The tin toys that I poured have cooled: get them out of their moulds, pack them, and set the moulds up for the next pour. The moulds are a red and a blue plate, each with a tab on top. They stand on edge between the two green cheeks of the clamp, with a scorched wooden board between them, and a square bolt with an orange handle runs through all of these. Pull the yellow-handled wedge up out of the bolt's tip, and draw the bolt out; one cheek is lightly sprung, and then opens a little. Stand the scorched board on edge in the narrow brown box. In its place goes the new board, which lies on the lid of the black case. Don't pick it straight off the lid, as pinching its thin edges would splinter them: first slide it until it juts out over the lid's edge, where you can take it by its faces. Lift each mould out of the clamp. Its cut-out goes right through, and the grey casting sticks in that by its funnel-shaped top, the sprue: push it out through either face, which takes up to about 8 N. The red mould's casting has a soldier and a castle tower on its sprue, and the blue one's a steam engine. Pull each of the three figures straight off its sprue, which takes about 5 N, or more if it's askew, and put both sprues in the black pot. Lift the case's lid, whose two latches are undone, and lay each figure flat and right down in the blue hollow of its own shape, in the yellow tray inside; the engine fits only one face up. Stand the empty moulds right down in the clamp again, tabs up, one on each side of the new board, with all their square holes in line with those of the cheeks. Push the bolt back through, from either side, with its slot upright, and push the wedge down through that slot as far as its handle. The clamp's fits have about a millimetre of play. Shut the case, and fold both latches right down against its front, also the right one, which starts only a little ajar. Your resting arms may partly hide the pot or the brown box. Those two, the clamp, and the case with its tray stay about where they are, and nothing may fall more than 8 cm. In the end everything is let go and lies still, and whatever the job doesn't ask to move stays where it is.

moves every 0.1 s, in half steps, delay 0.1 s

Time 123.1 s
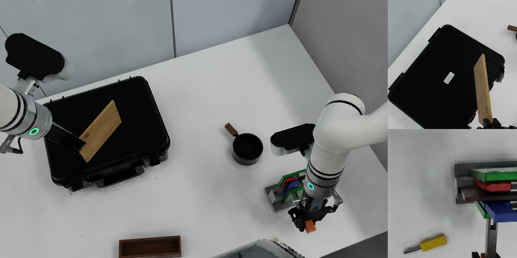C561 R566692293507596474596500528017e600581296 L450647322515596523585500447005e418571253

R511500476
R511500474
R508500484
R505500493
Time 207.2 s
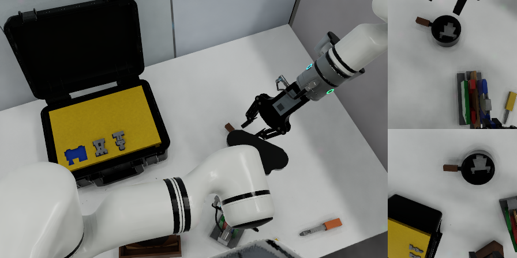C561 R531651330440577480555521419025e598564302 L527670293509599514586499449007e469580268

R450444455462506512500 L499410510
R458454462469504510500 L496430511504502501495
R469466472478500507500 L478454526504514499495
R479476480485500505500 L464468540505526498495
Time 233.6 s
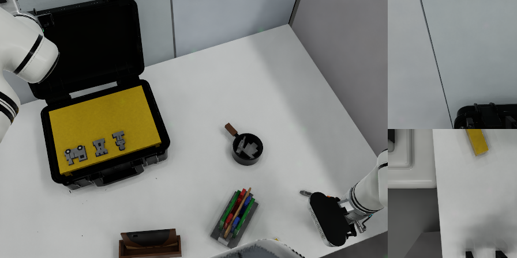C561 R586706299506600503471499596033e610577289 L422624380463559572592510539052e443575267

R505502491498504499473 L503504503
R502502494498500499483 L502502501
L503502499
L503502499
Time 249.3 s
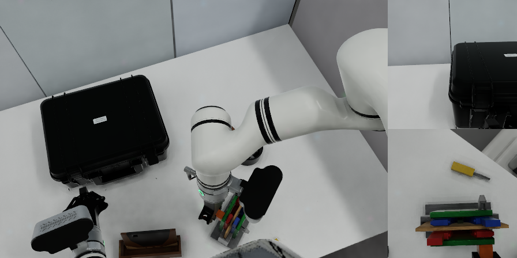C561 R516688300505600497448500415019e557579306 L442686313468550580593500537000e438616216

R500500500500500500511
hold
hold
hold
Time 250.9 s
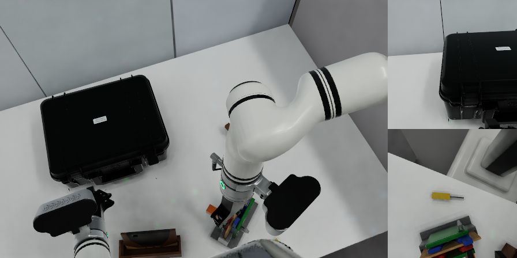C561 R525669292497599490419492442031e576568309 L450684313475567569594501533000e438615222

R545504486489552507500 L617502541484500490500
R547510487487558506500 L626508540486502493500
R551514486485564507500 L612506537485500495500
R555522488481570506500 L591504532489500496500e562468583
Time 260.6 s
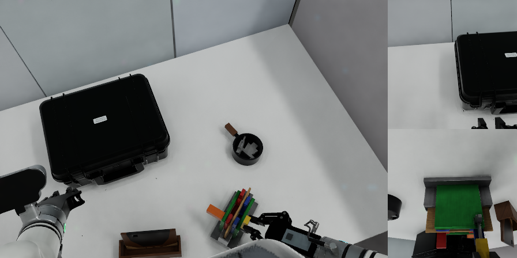C561 R531674291426550544449500414015e603596215 L439666304479579558594500533019e412587233

R500524500
R500522500
R500516500
R500514500
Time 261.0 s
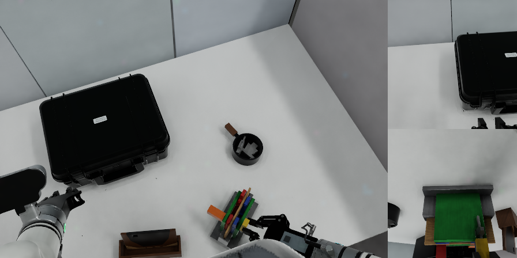C561 R531678291426550544449499414015e601599216 L439666304479579558594500533019e412587233

R500508500
hold
hold
hold
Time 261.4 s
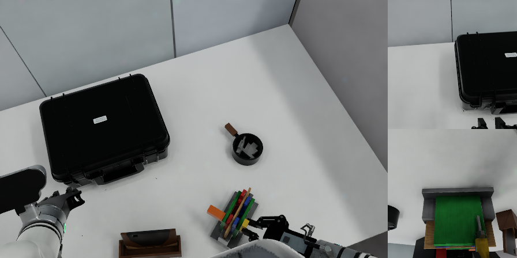C561 R531679291425550544449499414015e601599216 L439666304479579558594500533019e412587233

R500502500501500498518
R500502500501500498518
R500502500500500500514
hold
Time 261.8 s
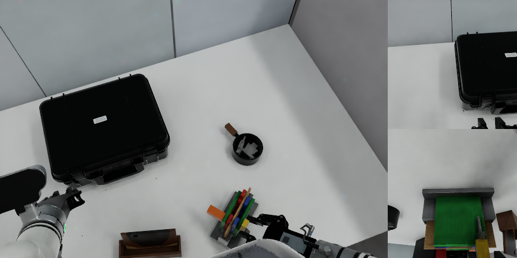C561 R531679291426550544449500414031e601599216 L439666304479579558594500533019e412587233

hold
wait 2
R511492493
R522484486
R538480477
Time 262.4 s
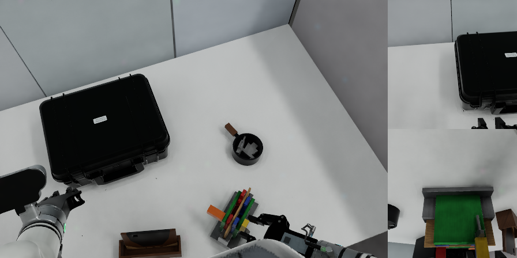C561 R533677290425550544449500414031e601598215 L439666304479579558594500533019e412587233

R545476474
R538480477
R528486482
R514492490
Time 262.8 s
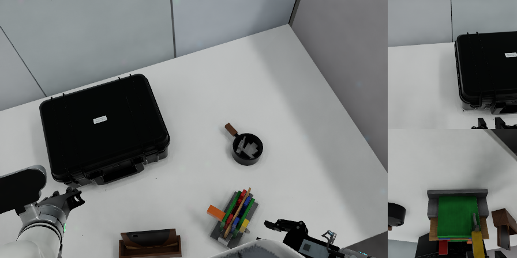C561 R539673286425550544449500414031e603594212 L439666304479579558594500533019e412587233

R506498496
hold
hold
hold
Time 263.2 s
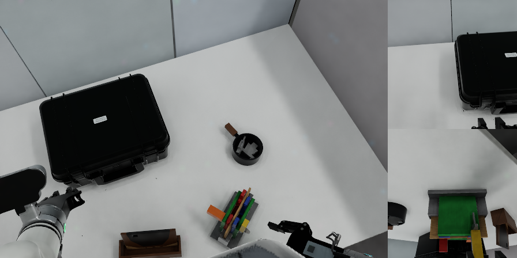C561 R540673286425550544449500414031e604593211 L439666304479579558594500533019e412587233

hold
hold
hold
hold
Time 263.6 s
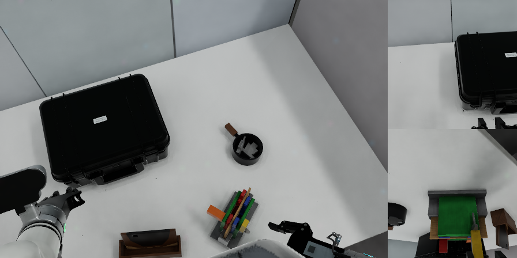C561 R540673285426550544449500414031e604592211 L439666304479579558594500533019e412587233

hold
hold
hold
hold
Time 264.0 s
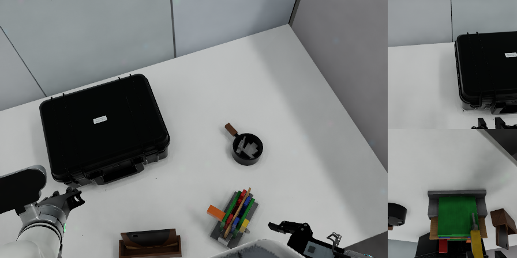C561 R540673285426550544449500414031e604592211 L439666304479579558594500533019e412587233

hold
hold
hold
hold
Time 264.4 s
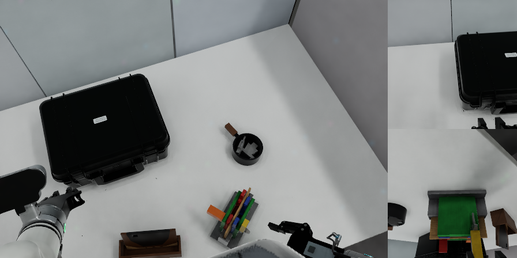C561 R540673285425550544449500414031e604592211 L439666304479579558594500533019e412587233

done
